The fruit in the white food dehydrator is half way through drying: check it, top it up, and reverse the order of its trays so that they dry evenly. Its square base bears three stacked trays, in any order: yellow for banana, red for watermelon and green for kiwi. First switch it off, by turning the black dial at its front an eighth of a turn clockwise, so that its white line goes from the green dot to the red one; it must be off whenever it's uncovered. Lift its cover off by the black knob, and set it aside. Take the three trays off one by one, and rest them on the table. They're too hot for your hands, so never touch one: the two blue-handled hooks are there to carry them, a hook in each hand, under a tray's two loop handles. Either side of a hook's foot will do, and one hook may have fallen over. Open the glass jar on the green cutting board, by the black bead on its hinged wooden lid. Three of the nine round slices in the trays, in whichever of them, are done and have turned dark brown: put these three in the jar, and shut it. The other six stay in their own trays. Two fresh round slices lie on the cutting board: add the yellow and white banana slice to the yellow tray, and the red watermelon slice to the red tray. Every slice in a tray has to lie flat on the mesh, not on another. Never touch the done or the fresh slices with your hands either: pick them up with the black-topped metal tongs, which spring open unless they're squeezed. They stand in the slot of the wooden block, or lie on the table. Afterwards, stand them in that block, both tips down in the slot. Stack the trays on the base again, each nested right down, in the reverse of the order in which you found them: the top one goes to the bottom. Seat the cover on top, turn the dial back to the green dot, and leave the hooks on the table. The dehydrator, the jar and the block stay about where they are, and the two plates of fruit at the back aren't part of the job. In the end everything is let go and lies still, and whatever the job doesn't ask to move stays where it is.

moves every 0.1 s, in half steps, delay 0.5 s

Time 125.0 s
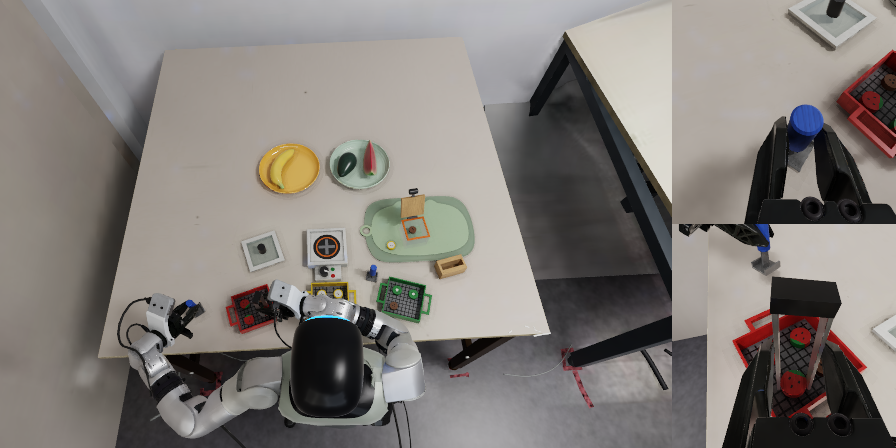C561 R446752325407534516518502598030e531741302 L405753324536550579591500459018e423728257

R498504496
R498504496
R500504496
R500504498
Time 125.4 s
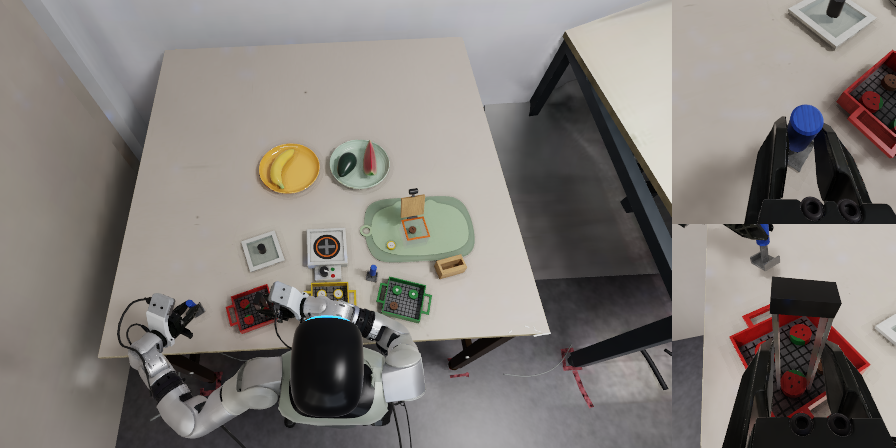C561 R446753325407533516518502598030e531742301 L405753324536550579591500459018e423728257

R500504498
R500504498
R500504498
R500504498
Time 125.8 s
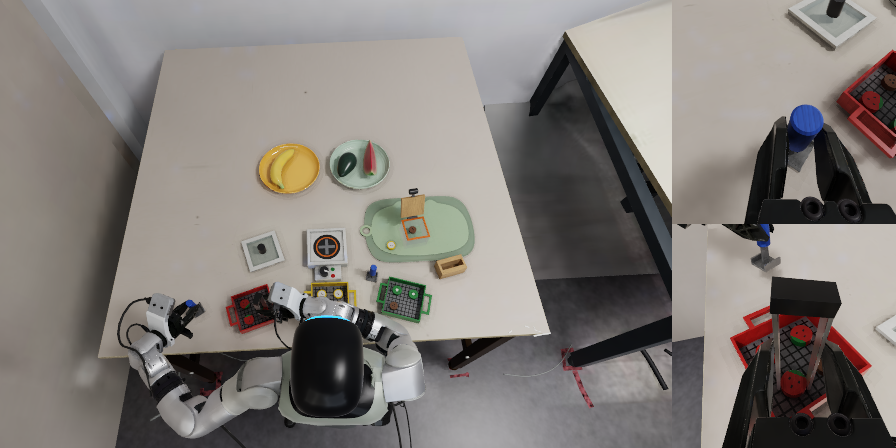C561 R446753324407533517518502598030e531742301 L405753324536550579591500459018e423728257

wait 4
R502502498500500500514
hold
R500496504
R501490508502502504490
R498488506504502506490
R498488506504500504493
R498490504
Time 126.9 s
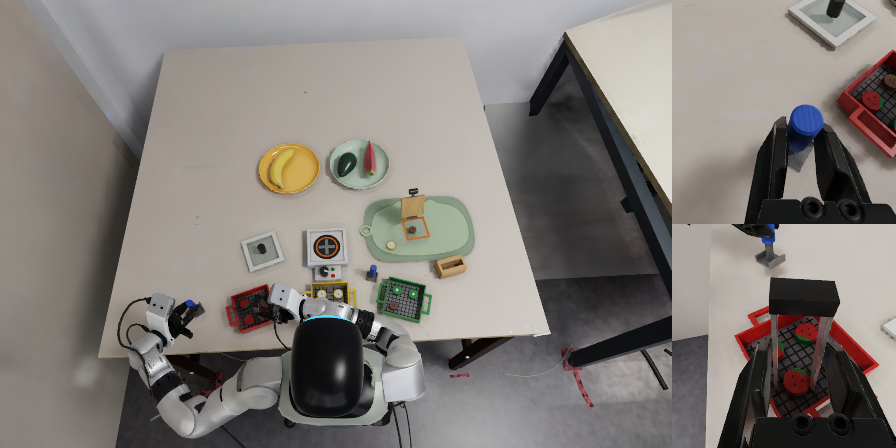C561 R446755323407534515517503599038e531742301 L405753324536550579591500459018e423728257

R498494502
hold
R500498500500500500507
hold
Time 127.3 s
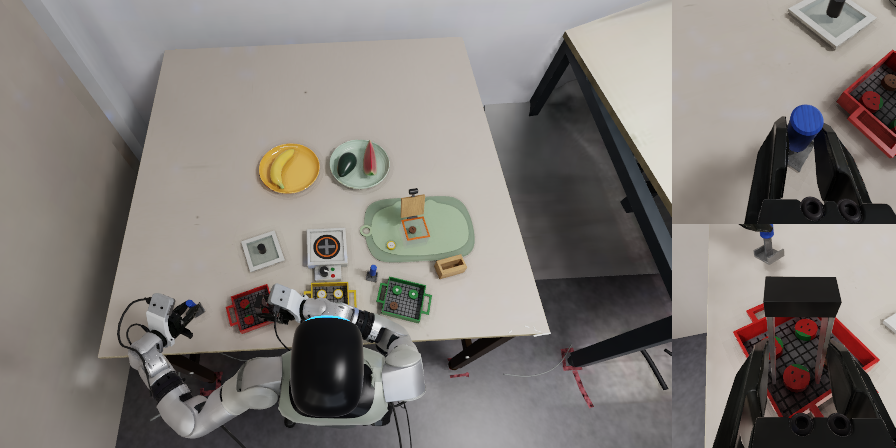C561 R446755324407534516518503598037e531742301 L405753324536550579591500459018e423728257

R500478498
R500458500
R496452506498504502500
R493458511496508502500
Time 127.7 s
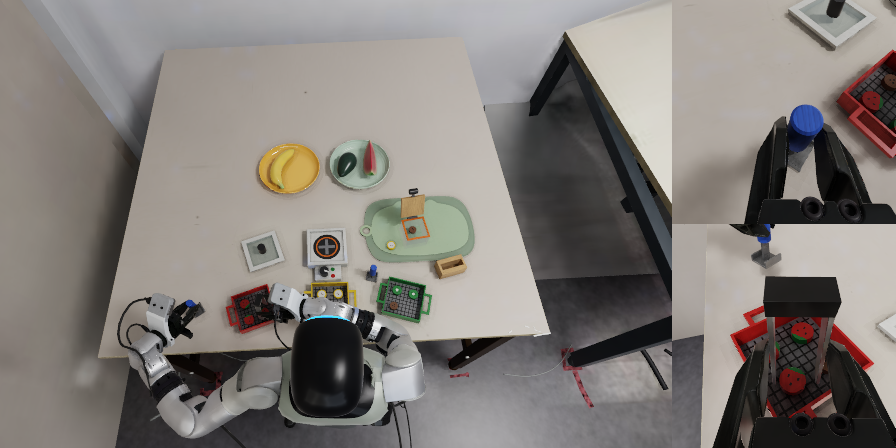C561 R446754324407533516518502598037e531742301 L405753324536550579591500459018e423728257

R486470529496516500500
R481476543498524500500
R483498543498522500500
R489520537498518498500
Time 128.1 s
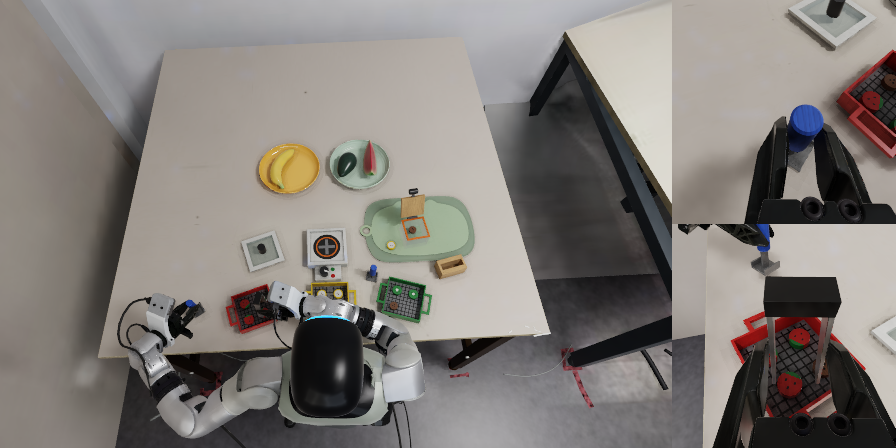C561 R446749325407533517519500598037e530741302 L405753324536550579591500459018e423728257

R496520522500510498500
R495510508
R498504498
R498504496
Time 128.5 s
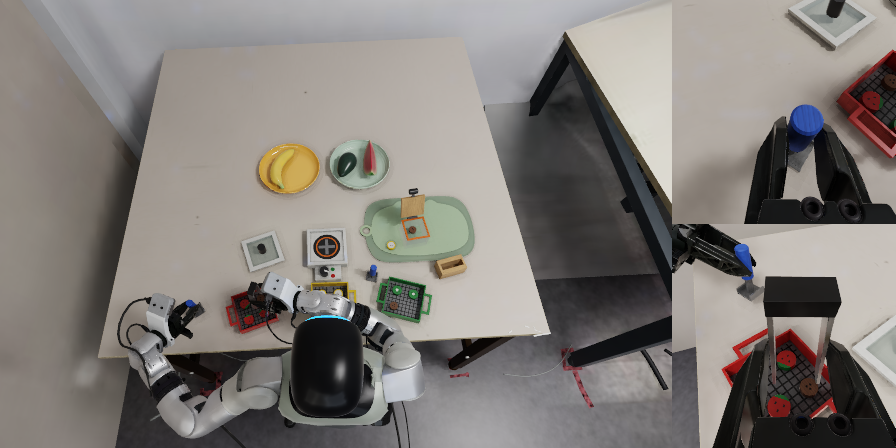C561 R443744329409532525527502596037e526740304 L405753324536550579591500459018e423728257

R498502496
R498502496
R498502496
hold
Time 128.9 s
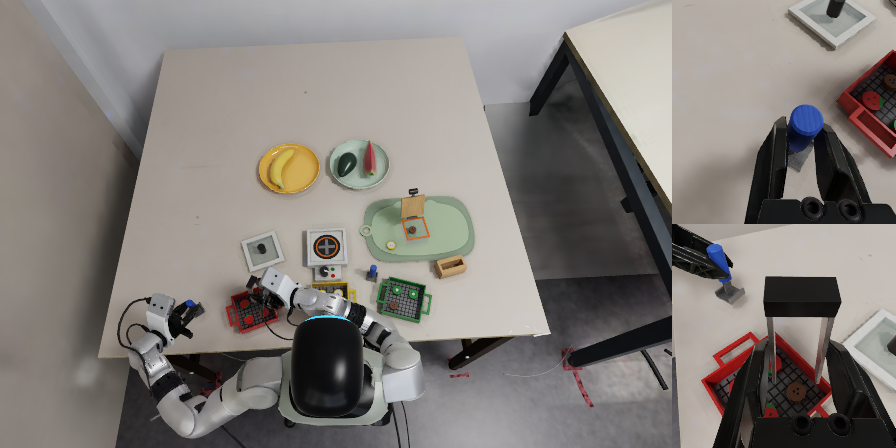C561 R442746334411533531533502594037e524740303 L405753324536550579591500459018e423728257

hold
hold
hold
R500516506496506496500
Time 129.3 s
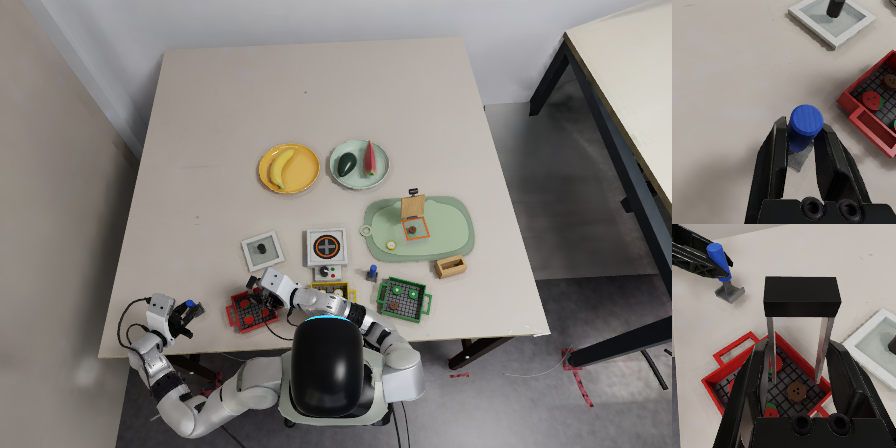C561 R442746333411533531533502594037e524740303 L405753324536550579591500459018e423728257

R501528510491510493500
R501536508491510493500
R502540506496506494500
R500538502
R498534500
R500522500
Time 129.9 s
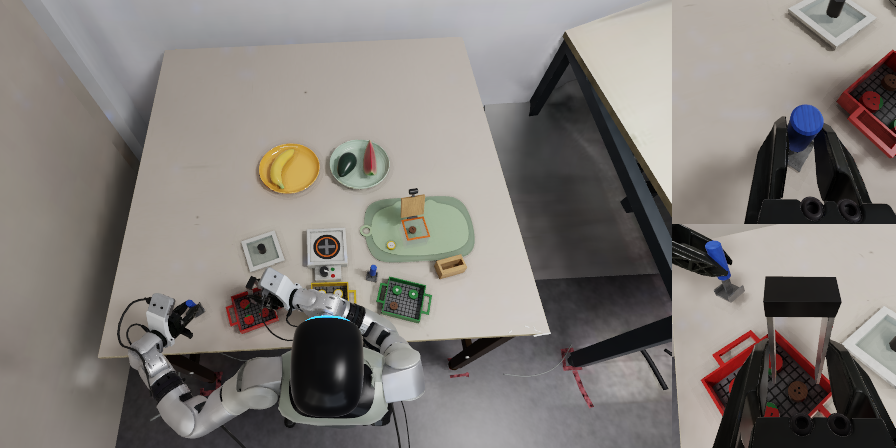C561 R442748333412534532535503594037e524740303 L405753324536550579591500459018e423728257

R500510500
R502504500500498500490
R502504500
R502504500500500500481
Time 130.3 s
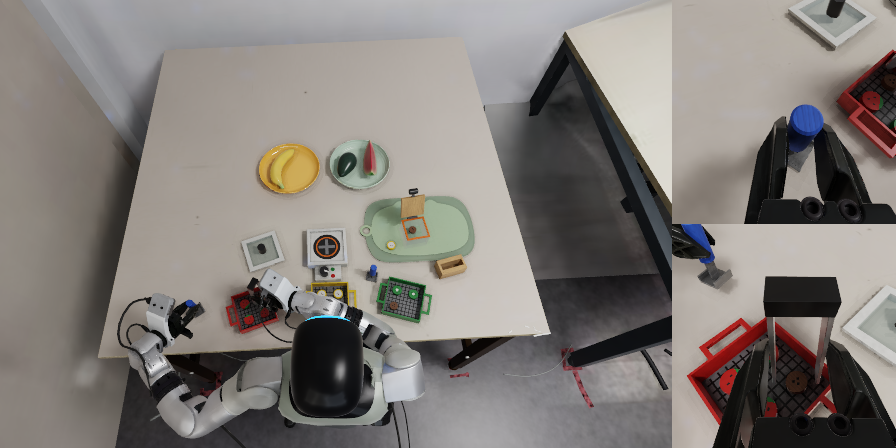C561 R442754334414538534539505592037e523741301 L405753324536550579591500459018e423728257

R502504500500500498484
R502504500500500498487
R502506500500500498487
R502504500500500498487
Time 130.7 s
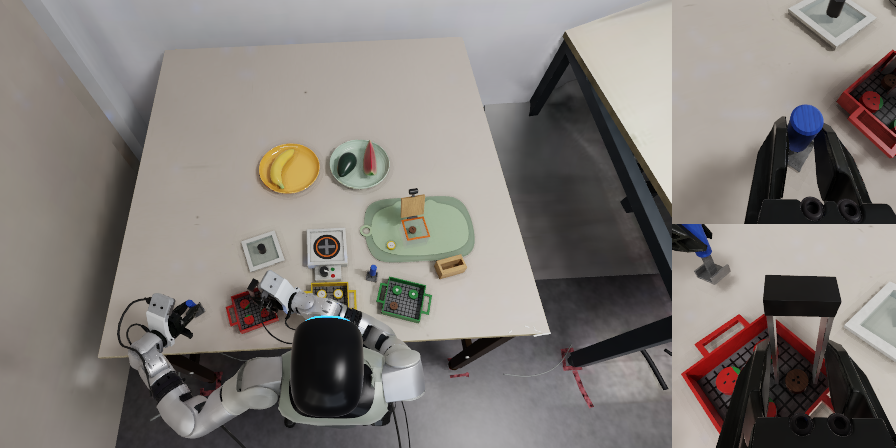C561 R442756334413537534538505592034e523742301 L405753324536550579591500459018e423728257

R502504500
R502504500
R502488500
R502470500
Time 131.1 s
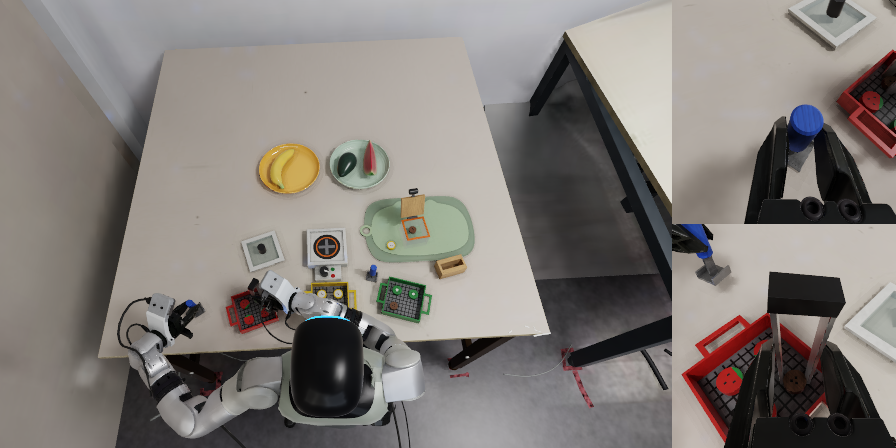C561 R442755334413536534538505592029e523742301 L405753324536550579591500459018e423728257

R502454502
R498442504
R496456502498500506490
R496470500498500506490
R496480500498500506490
R494480500501500508490
R492482501501500508490
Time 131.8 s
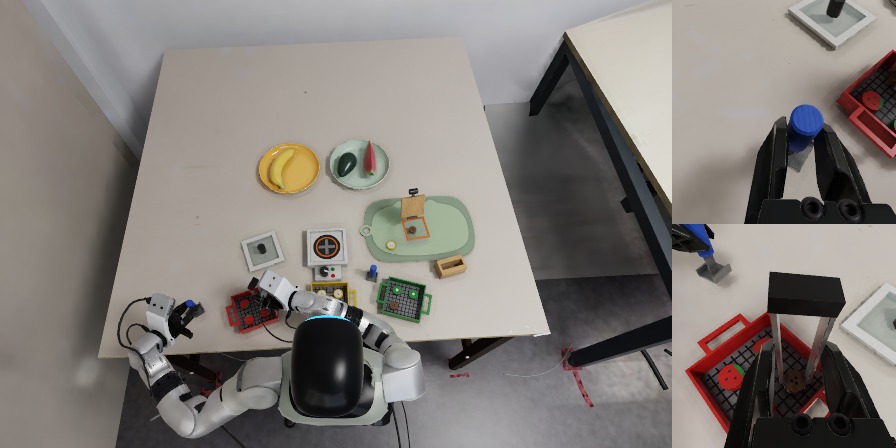C561 R443753334415540534538503592029e523741302 L405753324536550579591500459018e423728257

R492482501501500508490
R496486500
R498490500
R498494500
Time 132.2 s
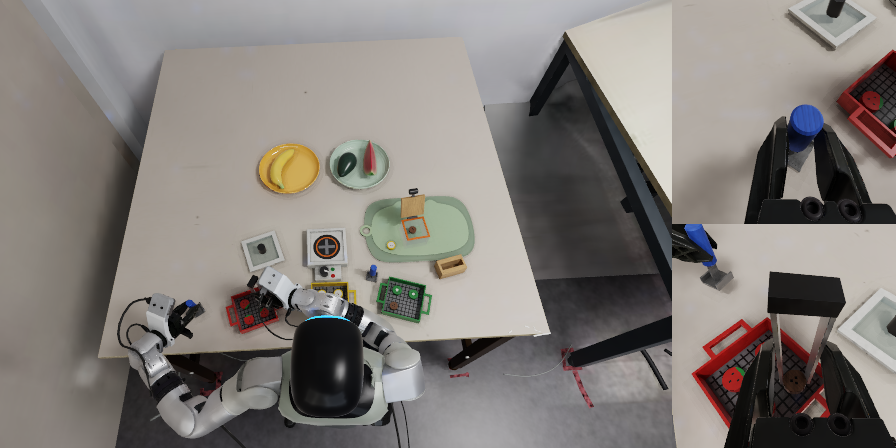C561 R443750334415540534538504592029e522740303 L405753324536550579591500459018e423728257

hold
hold
hold
hold
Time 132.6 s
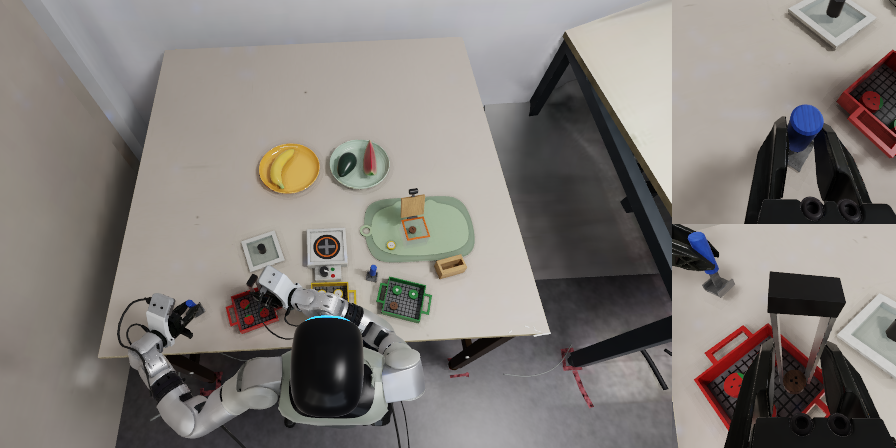C561 R443749335414538534538504592029e522740303 L405753324536550579591500459018e423728257

R521484509500506498490
R543464519500510498490
R572444531502518498490
R589436540502522498490
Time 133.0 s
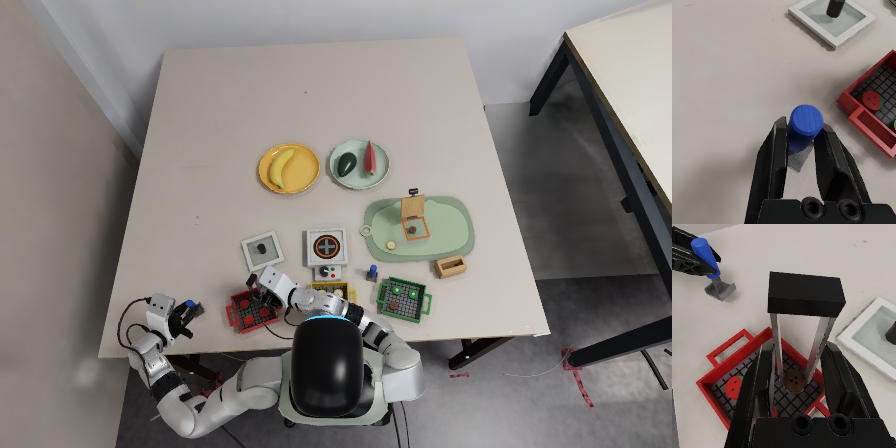C561 R442748335414537534538505592029e522740303 L405753324536550579591500459018e423728257

R601436543500524500490
R610444546500526498490
R616458548500528498490
R618470550500528498490
R620486551500528498490
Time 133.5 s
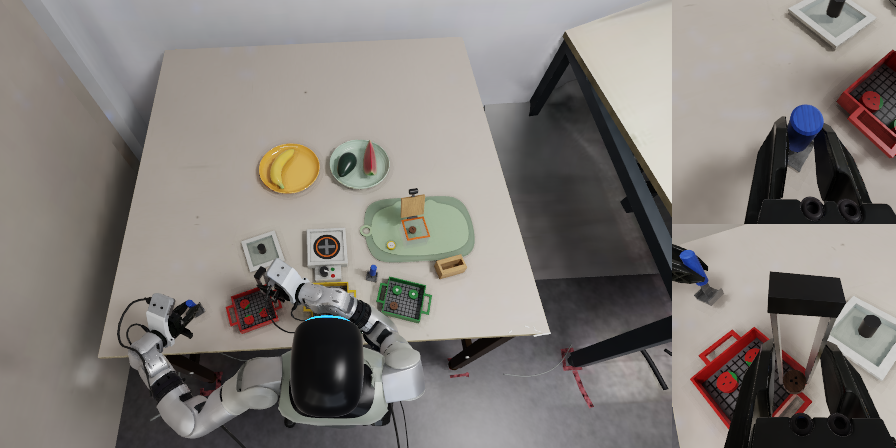C561 R450741338416537540545504589029e525739304 L405753324536550579591500459018e423728257

R620496551500530498490
R622502551500530496490
R620502549500528498490e587484488
R620502549500530498490e593478483
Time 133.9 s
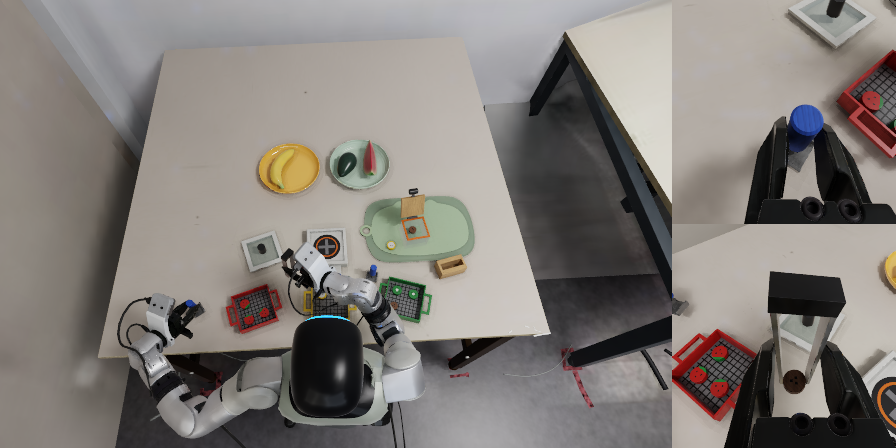C561 R469731346423537553558504581029e530739305 L405753324536550579591500459018e423728257

R614500548498528502490
R614496550498528504490
R620498553500530502490
R626500557502532500490
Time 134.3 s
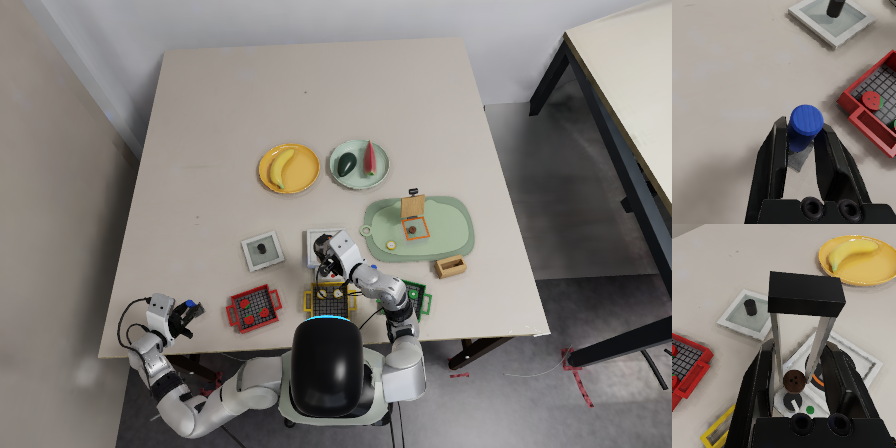C561 R490730355435537566572503569029e540738305 L405753324536550579591500459018e423728257

R628504557502534498490
R630510557502534498490
R632514557502534498490
R632522555502534498490
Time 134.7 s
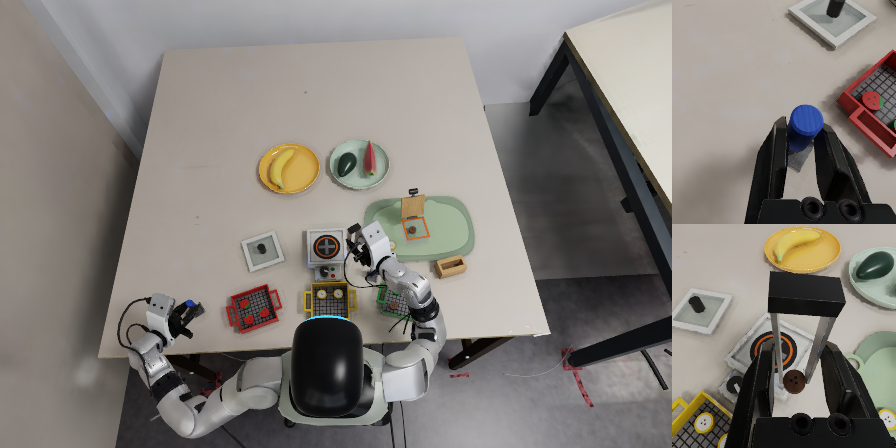C561 R509730363446538575582503557029e554734301 L405753324536550579591500459018e423728257

R632526553502532496490
R615526544502528496490
R601524537502524494490
R562510522502514496490
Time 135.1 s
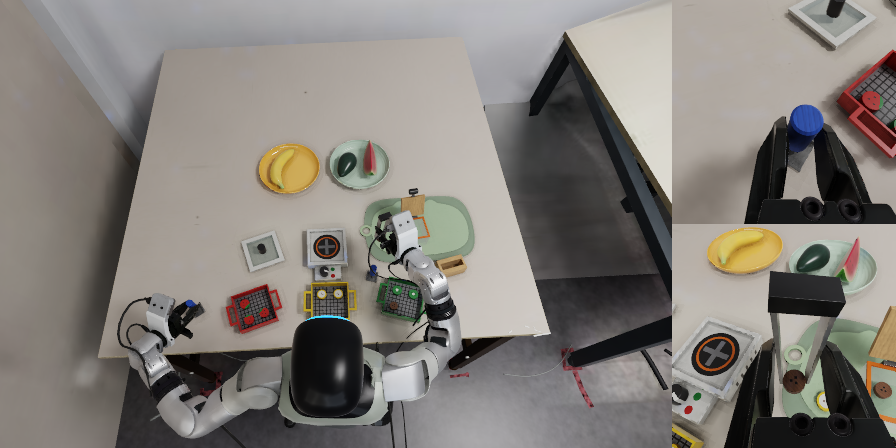C561 R529731372459537583590504543029e560731298 L405753324536550579591500459018e423728257

R539502509502510494490
R518522503502504494490
R514544501502504494490
R514556497
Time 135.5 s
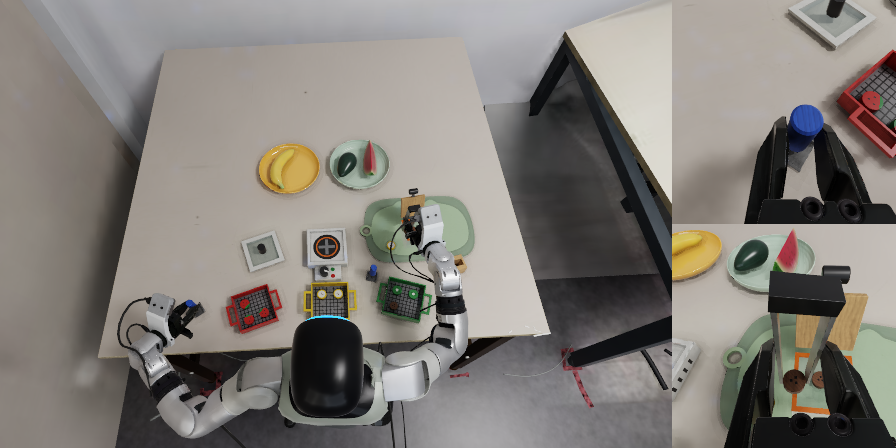C561 R548736381473537589596504527029e562729297 L405753324536550579591500459018e423728257

R516552493
R516542493
R514538493
R514522497
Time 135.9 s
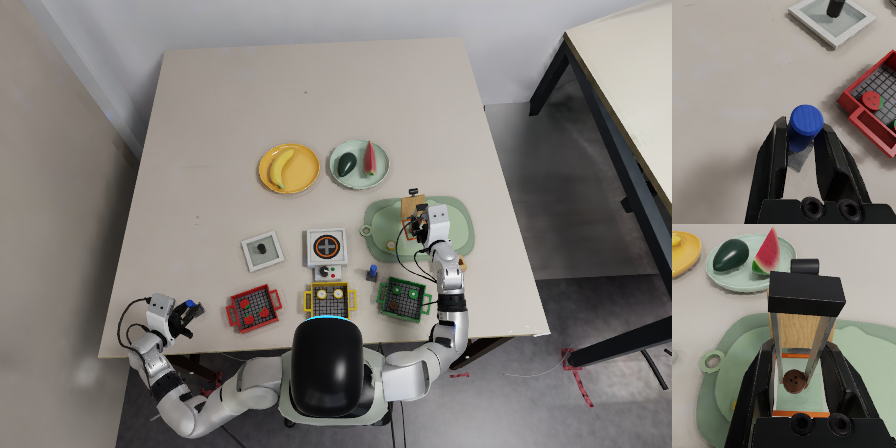C561 R553740383477537590597504523029e562730297 L405753324536550579591500459018e423728257

R512508499
R512502499
R510500499
R510500499
